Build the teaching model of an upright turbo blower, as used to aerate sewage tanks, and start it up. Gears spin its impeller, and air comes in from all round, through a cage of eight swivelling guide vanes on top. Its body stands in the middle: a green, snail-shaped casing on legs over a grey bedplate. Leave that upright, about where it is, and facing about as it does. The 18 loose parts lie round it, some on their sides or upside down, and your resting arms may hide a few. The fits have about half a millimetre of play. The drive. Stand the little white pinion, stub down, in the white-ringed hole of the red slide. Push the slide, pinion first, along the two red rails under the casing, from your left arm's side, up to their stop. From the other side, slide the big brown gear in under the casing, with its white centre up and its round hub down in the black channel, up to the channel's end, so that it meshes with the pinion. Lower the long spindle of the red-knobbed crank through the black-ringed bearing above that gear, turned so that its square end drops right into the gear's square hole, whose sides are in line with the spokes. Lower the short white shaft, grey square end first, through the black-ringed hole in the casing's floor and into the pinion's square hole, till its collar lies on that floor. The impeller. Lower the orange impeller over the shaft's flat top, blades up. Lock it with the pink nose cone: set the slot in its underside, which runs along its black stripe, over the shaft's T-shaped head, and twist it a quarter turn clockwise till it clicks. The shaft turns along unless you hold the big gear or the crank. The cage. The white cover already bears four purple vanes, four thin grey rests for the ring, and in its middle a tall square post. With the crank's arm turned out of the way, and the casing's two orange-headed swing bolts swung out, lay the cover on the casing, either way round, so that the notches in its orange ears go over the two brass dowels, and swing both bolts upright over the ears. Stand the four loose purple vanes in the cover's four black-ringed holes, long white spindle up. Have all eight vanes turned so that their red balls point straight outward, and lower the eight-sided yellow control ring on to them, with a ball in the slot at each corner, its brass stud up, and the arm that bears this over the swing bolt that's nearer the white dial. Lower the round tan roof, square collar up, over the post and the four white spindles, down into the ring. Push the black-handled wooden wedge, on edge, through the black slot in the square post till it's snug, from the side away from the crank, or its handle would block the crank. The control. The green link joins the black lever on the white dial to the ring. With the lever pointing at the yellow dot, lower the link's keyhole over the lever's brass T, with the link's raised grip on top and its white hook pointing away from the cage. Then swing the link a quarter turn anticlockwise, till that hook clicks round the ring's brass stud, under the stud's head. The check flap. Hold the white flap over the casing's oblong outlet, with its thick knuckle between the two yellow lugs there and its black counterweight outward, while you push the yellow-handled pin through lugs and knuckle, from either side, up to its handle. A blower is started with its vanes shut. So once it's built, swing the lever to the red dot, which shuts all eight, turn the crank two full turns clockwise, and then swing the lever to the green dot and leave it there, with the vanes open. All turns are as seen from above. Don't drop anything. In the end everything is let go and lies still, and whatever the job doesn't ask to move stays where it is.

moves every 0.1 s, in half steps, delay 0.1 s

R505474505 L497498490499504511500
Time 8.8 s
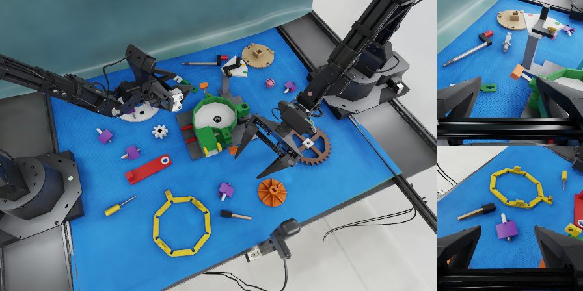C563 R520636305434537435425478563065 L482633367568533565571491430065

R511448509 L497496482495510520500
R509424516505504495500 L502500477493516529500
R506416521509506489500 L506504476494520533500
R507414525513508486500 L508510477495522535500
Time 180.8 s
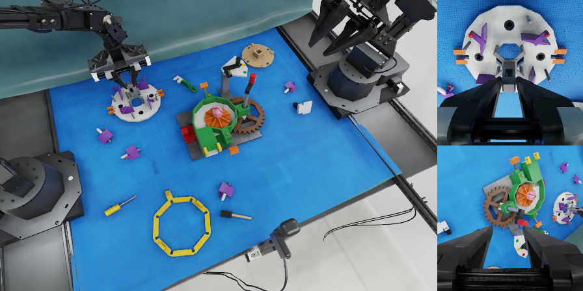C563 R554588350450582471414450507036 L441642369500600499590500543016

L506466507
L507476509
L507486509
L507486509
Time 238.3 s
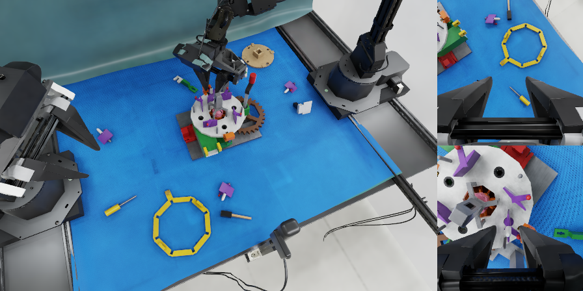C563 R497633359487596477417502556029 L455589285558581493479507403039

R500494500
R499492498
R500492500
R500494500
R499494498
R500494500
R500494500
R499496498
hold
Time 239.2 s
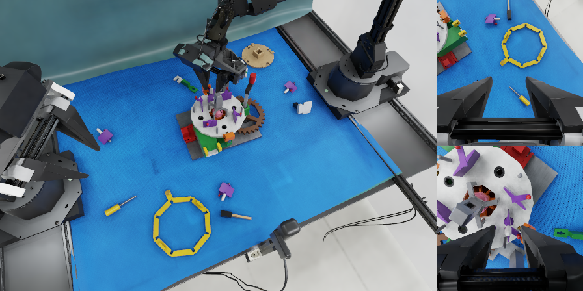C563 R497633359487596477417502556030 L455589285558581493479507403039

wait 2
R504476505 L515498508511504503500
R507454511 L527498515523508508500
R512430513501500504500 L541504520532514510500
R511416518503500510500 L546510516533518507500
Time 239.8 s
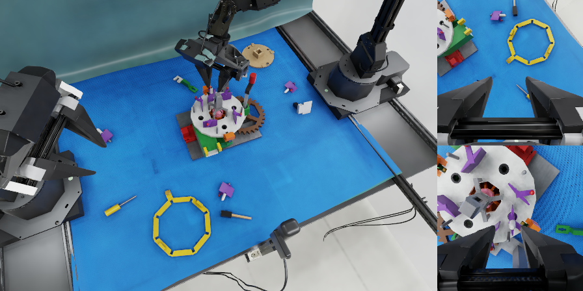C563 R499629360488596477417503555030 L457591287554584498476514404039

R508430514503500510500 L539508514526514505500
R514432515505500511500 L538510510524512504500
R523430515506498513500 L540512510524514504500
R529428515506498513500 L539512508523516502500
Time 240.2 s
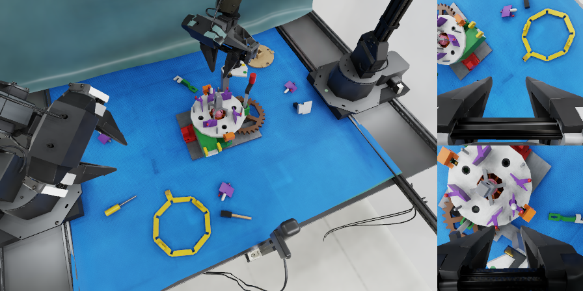C563 R502616362482596478417497555030 L464595290549587508467527410039

R538436519506498513500 L541512507523516502500
R545442519508500512500 L541514505525516501500
R545446521508500512500 L540514503523518502500
R549450520508500512505 L538516504524518504500
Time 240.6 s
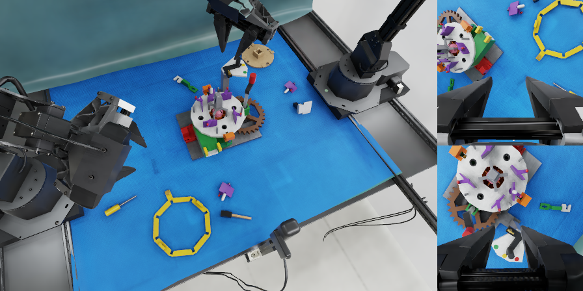C563 R509603365473595481417487554030 L470600292546587517457538418039

R553454521508500512505 L540514503523518502500
R553458521508500512500 L540514502523518502500
R555462520508500514500 L539514500523520502500
R558466521508500514500 L539514500523520502500
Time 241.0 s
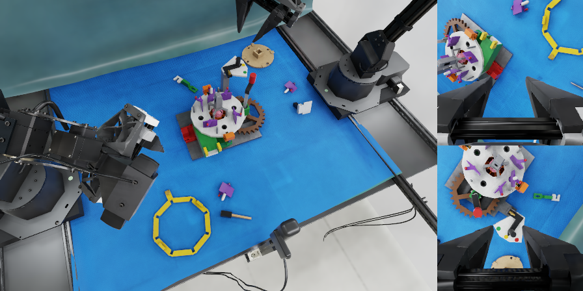C563 R519593368464592485418477553034 L476606293543587524447546429039

R558472521508500514500 L537514498521520502500
R562480522508500514505 L536516496521520502495
R565486524508502514505 L538518494521522502495
R562490522510502514500 L538514494519522501500
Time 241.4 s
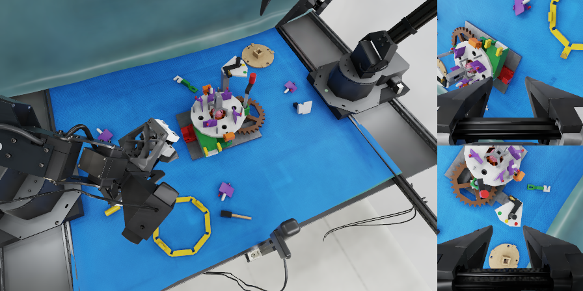C563 R531585372454588488422466552037 L481612293542585531437552443036

R560510523511500516500 L537518492519522501500
R560532523511500516500 L539520491521524502500
R548538518508500512500 L533518491519522503500
R523532508505500505500 L536522488519526503500
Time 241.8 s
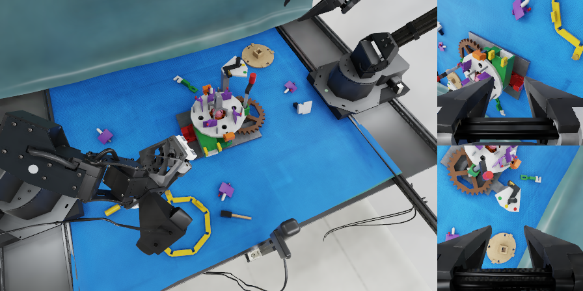C563 R544584376443582493428454551039 L487618293542583536427554458035

R501522504 L539530485522528504500
R490518501502500493500 L541538483525532508494
R489516497502500493500 L542542480525536508494
R489516497502500493500 L540544479525536508500
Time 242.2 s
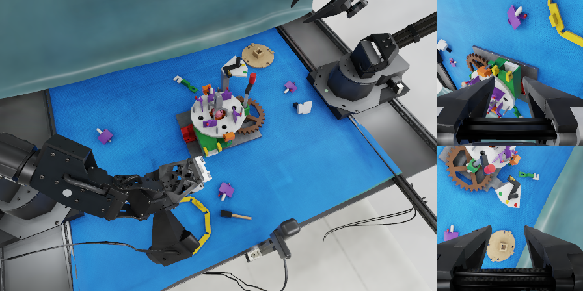C563 R547586377440580494430450551039 L492627292542581540418553479031

R489516497500498494500 L540548479523536508500
R489512499 L535548476521536507500
R494508500 L532542479518532505500
R497506503 L526528482514526505500
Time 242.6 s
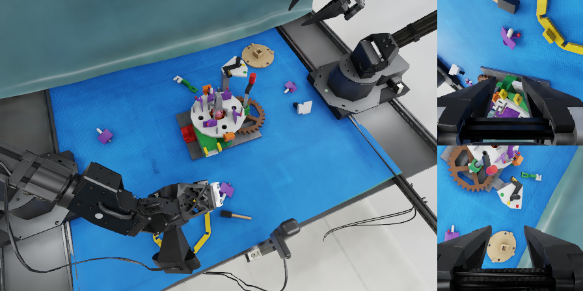C563 R546587377442581494428452550039 L498639289544579542412547504030

L521522486509520502500
L520514490506514500500
L518510491504512499500
L517504493504510499500
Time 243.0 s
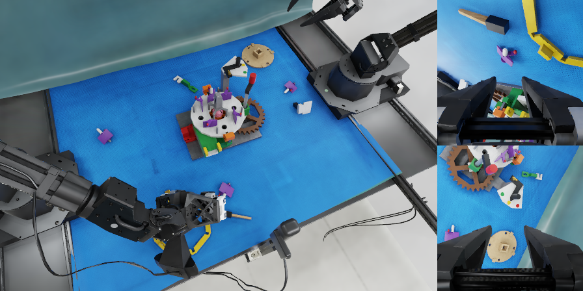C563 R546588377442581494428452550039 L500646288545579542411542517030

L515500494503508497500
L515498494503506497500
L515496494501506496500
L515494494501506496500
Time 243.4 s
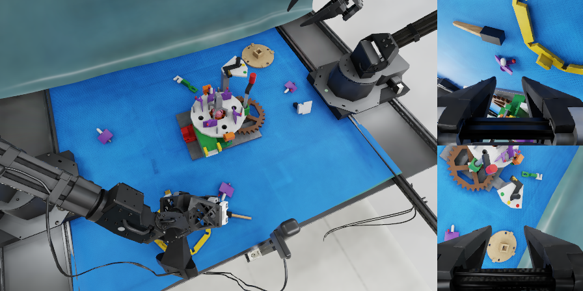C563 R546588377442581494428452550039 L501650287545579542411539523030

L513494494501506496500
L512490497501504496500
L512484497
L510480497498500494500
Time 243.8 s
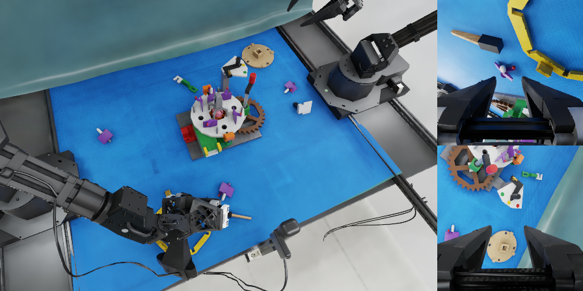C563 R546588377442581494428452550039 L502652287546579541411538526030

L510478497498500494500
L510478497498500494500
L510478497498500494500
L506482498
L506482498
L504486499
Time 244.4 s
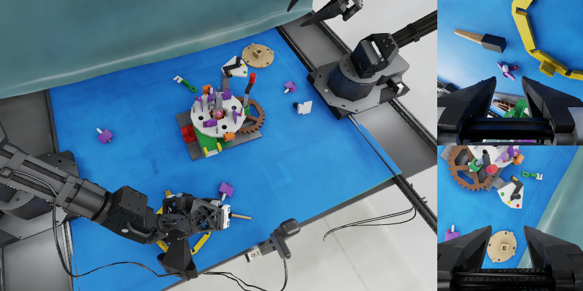C563 R546588377442581494428452550039 L502651287547578541412539526030

L502492499
hold
hold
hold
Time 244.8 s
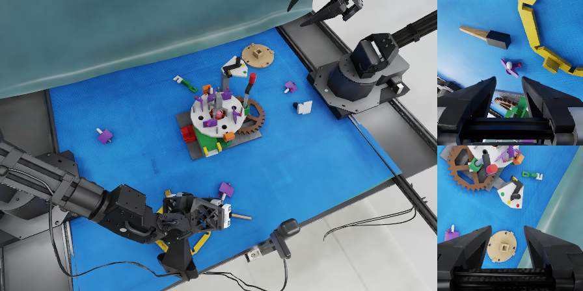C563 R546588377442581494428452550039 L503650286548578541412540526030

hold
L513518509
L524536518499498498500
L520536519
L516538520
L517538518
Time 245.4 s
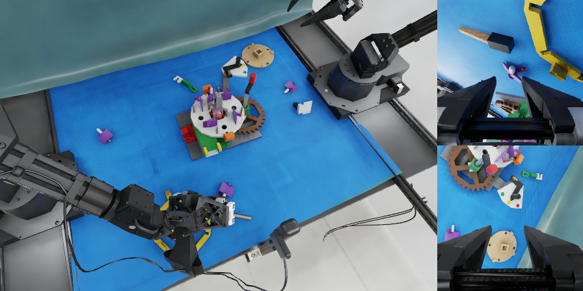C563 R546588377442581494428452550039 L506653288549577541413541526030

L512534513
L505526511
L502518508
L501516504
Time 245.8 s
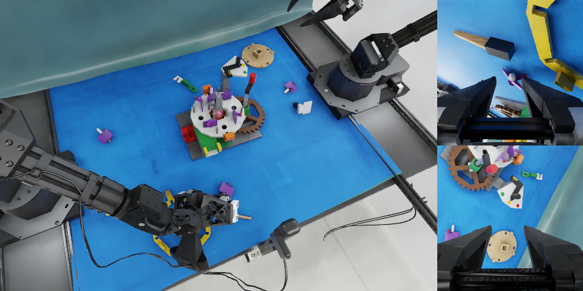C563 R546588377442581494428452550039 L508656290549577541413541526030

L501514504
L499514502
L497512503
L499512502
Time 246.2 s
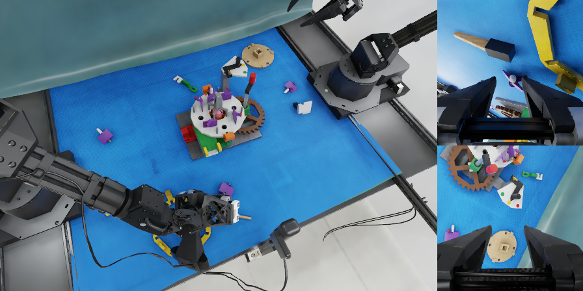C563 R546588377442581494428452550039 L508657290549577541413541526030

L499508502
L499506502501498502471
L499502502500500500471
L499502502500500500484
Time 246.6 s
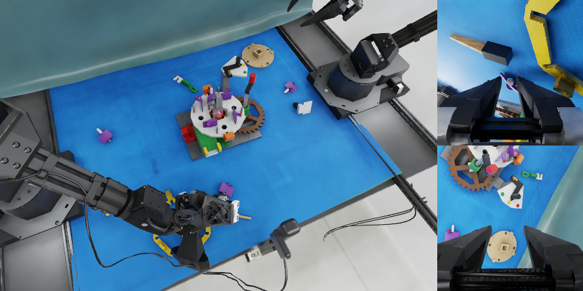C563 R546588377442581494428452550039 L508658290548578541412541526012

L499500502500500500494
L498502499501500502494
L498502499501500502494
hold
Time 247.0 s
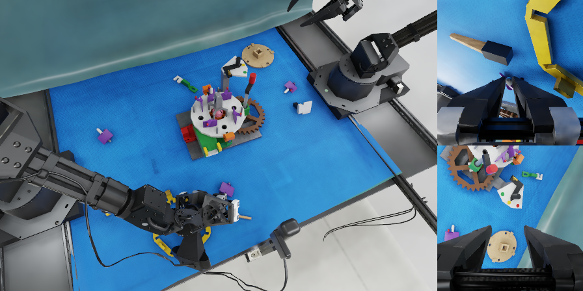C563 R546588377442581494428452550039 L508658291548578541412541525007

hold
hold
hold
L499488498
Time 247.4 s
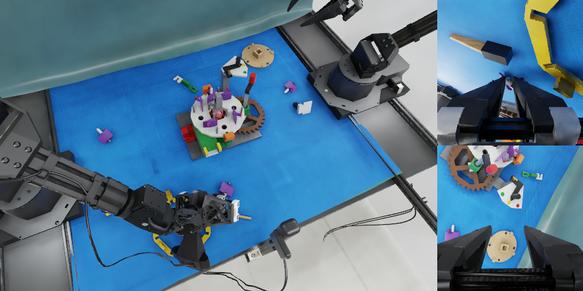C563 R546588377442581494428452550039 L508658291548578541412541525007

L499476498
L499466498
L503456497
L507460496
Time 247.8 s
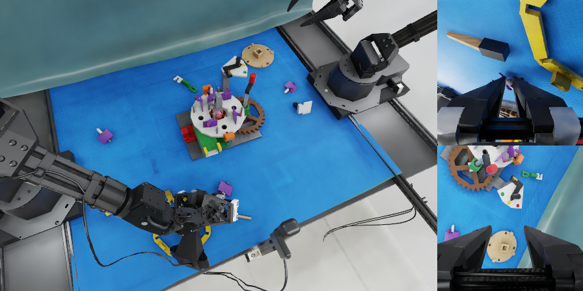C563 R546588377442581494428452550039 L507657291546579541411538526007

L508472498498500494494
L506480498
L506482498
L505482496
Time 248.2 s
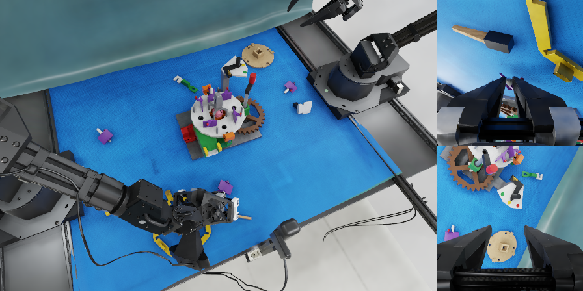C563 R546588377442581494428452550039 L507654291546579541411539525007

L505484496
L504488499
L504492499
hold
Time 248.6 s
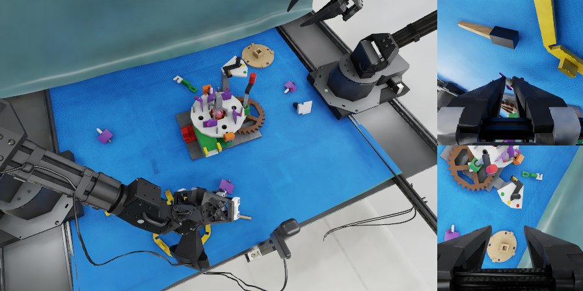C563 R546588377442581494428452550039 L508653291548578541412540526007

hold
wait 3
L509458504501498498494
L519416507505496496494
L519384516505492496494
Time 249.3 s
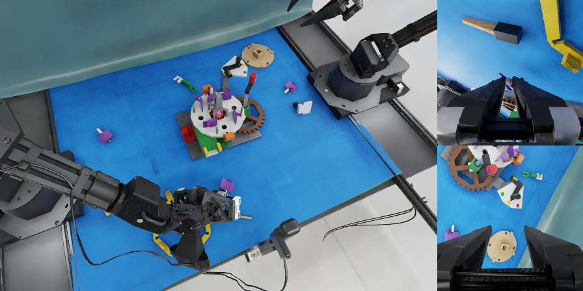C563 R546588377442581494428452550039 L509649291548577542412540526007

L512374522502488499494
L498384540494480508494
L486398556488472516494
L477430567481468522494
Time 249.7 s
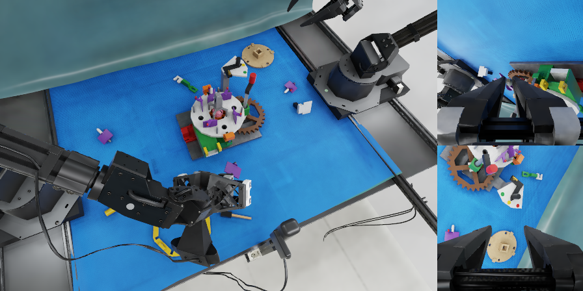C563 R546588377442581494428452550039 L510628294544578545410538521007

L473456568476468525494
L473478561472470526494
L476488554470472525494
L478498548465474524494
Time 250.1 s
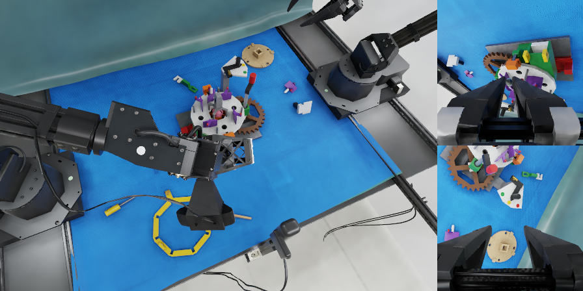C563 R546588377442581494428452550039 L505619306523589540403526500007

L479508543463478525494
L478512541461480523494
L482512540458482522494
L485508537457484518494
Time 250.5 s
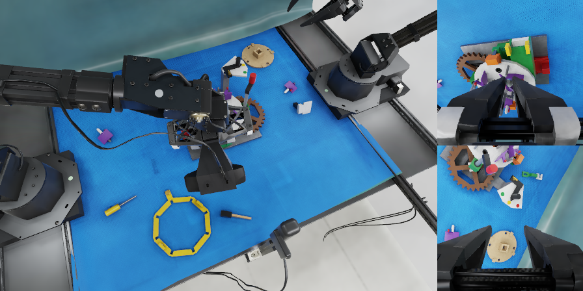C563 R546588377442581494428452550039 L501618313507597522402511484007

L487506535455486517494
L489502534454490513494
L490500532453492509494
L493496533451494503494
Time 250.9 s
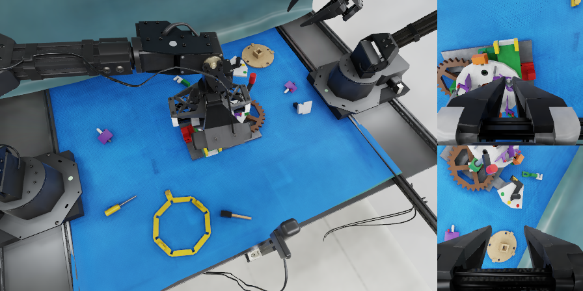C563 R546588377442581494428452550039 L499617319498600498403497476007

L495492535451494501494
L496490538449496497494
L495486541450498493494
L493484543451500489494
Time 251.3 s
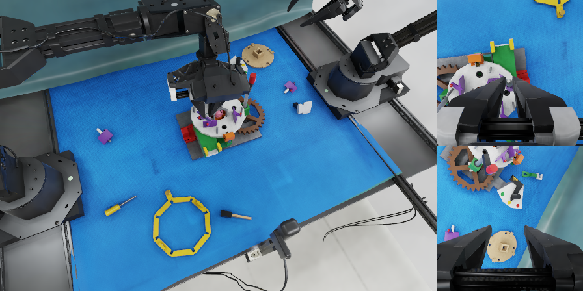C563 R546588377442581494428452550039 L497614326498596471404491475007

L494484545452502484494
L491486550453502480494
L490486553454502477494
L488514553458502474494
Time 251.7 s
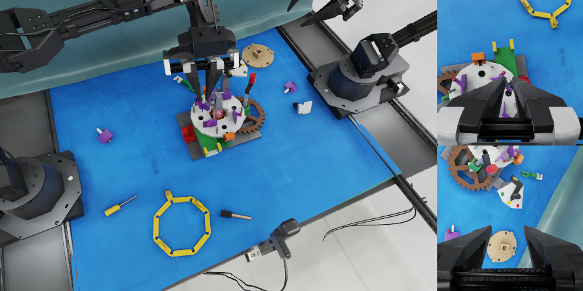C563 R546588377442581494428452550039 L495611334506585447402494479007

L485536552462502473494
L492536531474500482494
L492546510484500494494
L497550497491500498494
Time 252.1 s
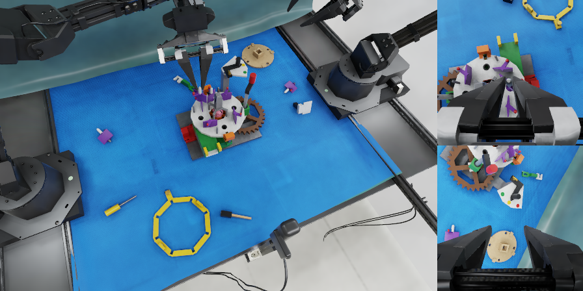C563 R546588377442581494428452550039 L493614343516574434402503480007

L498556492491502498494
L498546492494502500494
L498540494494500500494
L500536494
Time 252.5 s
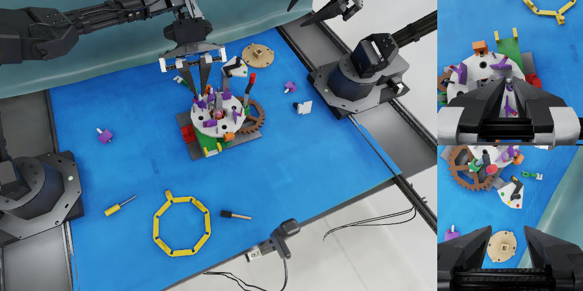C563 R546588377442581494428452550039 L493621343516573433402504481007

L498534492494500502494
L498528494
L498528494494500500494
L500528492494500500494
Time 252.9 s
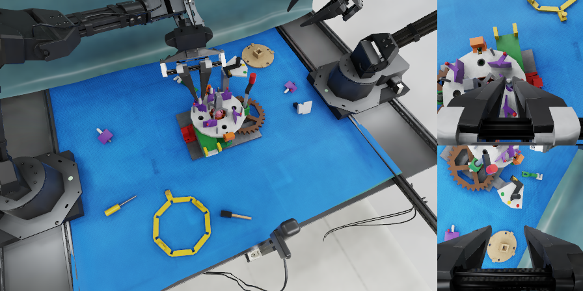C563 R546588377442581494428452550039 L493625343516573433402504480007

L500528494494500500494
L498524494494500500494
L498518494494500502494
L498514492494500502494
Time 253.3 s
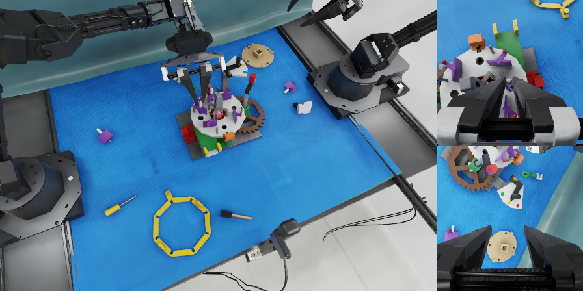C563 R546588377442581494428452550039 L493627343516573433402504480007

L498512494494500502494
L500512494494500502494
L498512494492500502494
L500508494494500500494
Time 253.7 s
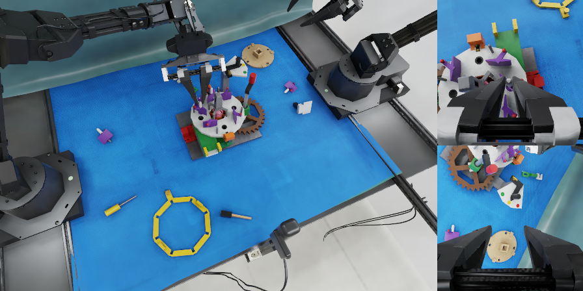C563 R546588377442581494428452550039 L493628343516572433402503480007

L499504496
hold
hold
hold
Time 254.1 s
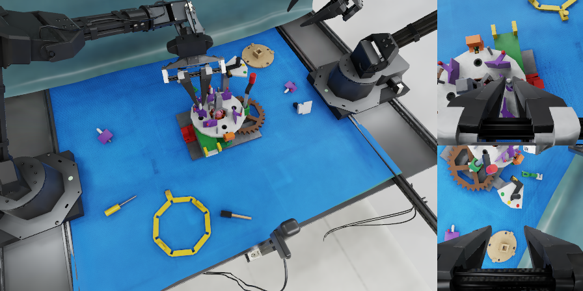C563 R546588377442581494428452550039 L493629342516571431402503480007

hold
L498502499
L499506496498502501494
L499510496
L499514498
L500512500
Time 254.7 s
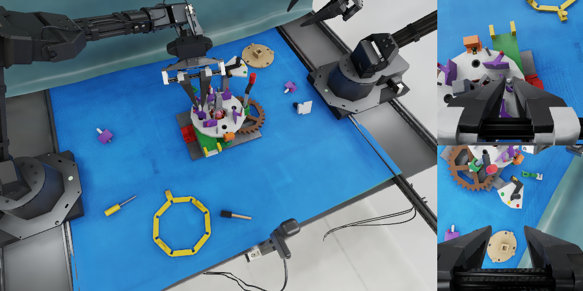C563 R546588377442581494428452550039 L492630342515570430402503481007

L502514501498498501494
L502514501496498499494
L501510502
L501504502
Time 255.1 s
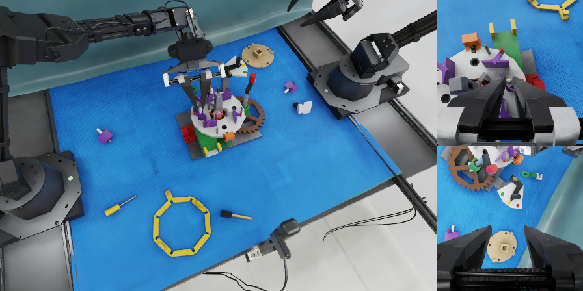C563 R546588377442581494428452550039 L492632342516569430402503481007

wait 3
L500504500
hold
hold
L500500500
L500500500501500502514
L500500500500500500513
L500500500500500500510
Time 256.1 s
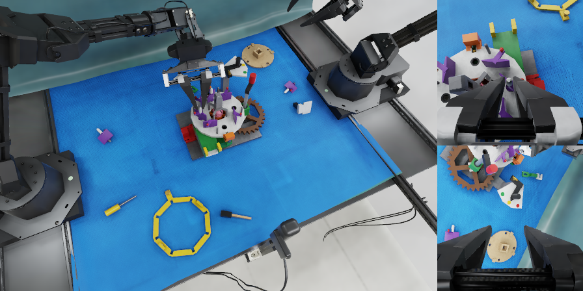C563 R546588377442581494428452550039 L492632342516569429402503480013

hold
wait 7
R508472508505500496500 L497482518
R515448519511498493500 L493466535
R512454536520494488500 L486442539509492504500
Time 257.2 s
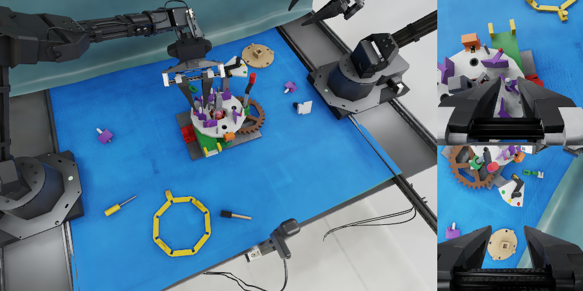C563 R547586378444583495427453549039 L492631343515568429402503481018

R505476548526492482500 L478430535515484510500
R502492545522494483500 L482432524517486510500
R500504544522492482500 L479422514523482508500
R499512548523488477500 L472420510528476511500
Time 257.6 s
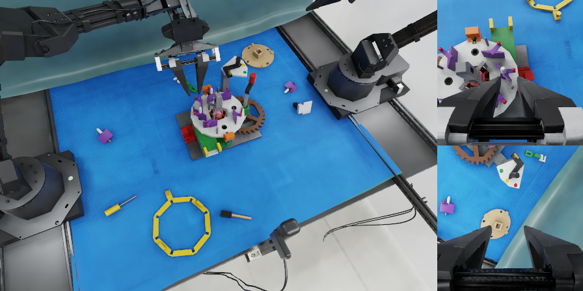C563 R548584384452588504420455539039 L489622347516573434403498474018

R498508540518490481500 L475434507523480508500
R498514540515488477500 L469440502525476508500
R498520544517484472500 L461438500527470509500
R497514534513490480500 L471450500521478507500
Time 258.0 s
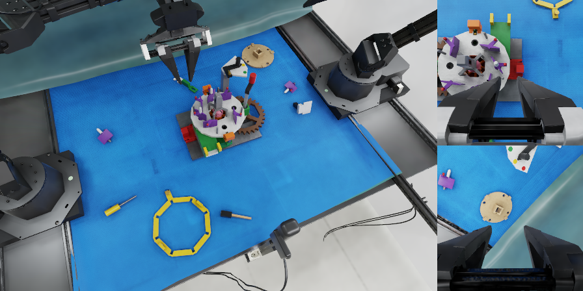C563 R548588391465593511411463527039 L484611347519582447408496461018

R498518532508486477500 L466450497522476506500
R499524534507480471500 L458452497525470508500
R498534540504478464500 L446440494531464506507
R498538538503478464500 L444442491530462504507
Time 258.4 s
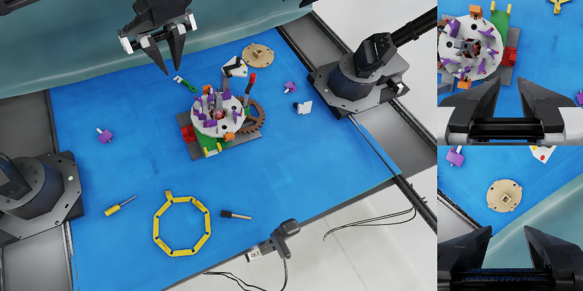C563 R548594397481597514403479515039 L477602346523590462416498446019

R498540532498476463500 L441448489530460502508
R499542527492474465500 L442454491529462500505
R501544525489474466500 L439460490529462498507
R500544521485474467500 L439466490529460498505
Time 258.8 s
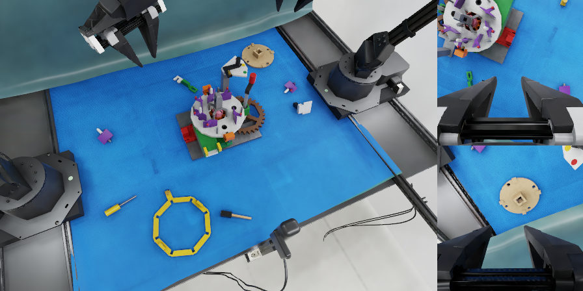C563 R547603402502599510400502499039 L466593343528594483431508428029

R498544515481474468500 L437472490530460496507
R499546513477474469500 L437476490529462492505
R501546510476476471505 L437482488528462490506
R502548506474476472505 L437488490528462488500
